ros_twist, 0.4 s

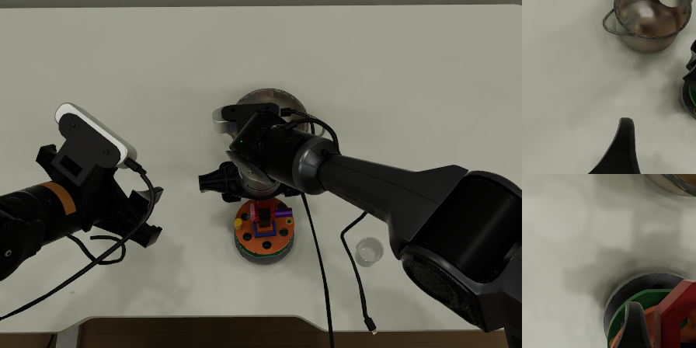R 296 7 100, 14 2 -99, 15 -99 0, 56. L 244 156 247, 53 -39 -75, -59 -81 0, 58. Camera 6 -3 885, 37 1 -93, 3 -100 0

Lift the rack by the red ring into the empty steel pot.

right_twist: {linear: {x: 0.001, y: 0.000, z: 0.001}, angular: {x: 0.00, y: 0.00, z: 0.01}}
right_gripper: {position: 0.047}
left_twist: {linear: {x: 0.000, y: 0.000, z: 0.000}, angular: {x: 0.00, y: 0.00, z: 0.00}}
left_gripper: {position: 0.059}
